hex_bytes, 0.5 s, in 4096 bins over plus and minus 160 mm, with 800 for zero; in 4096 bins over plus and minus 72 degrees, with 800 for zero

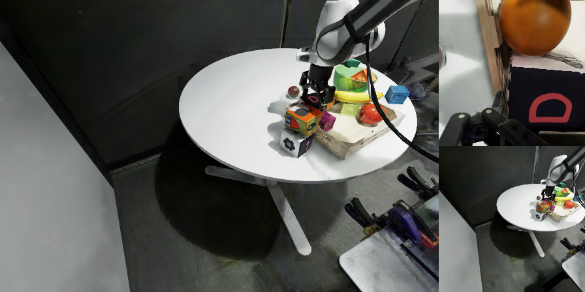R 316 508 697, 0 100 0, 38 0 -93, 88. Camera 571, -5 71 70, 100 8 0

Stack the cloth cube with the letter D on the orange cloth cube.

8037F980D80080080073D
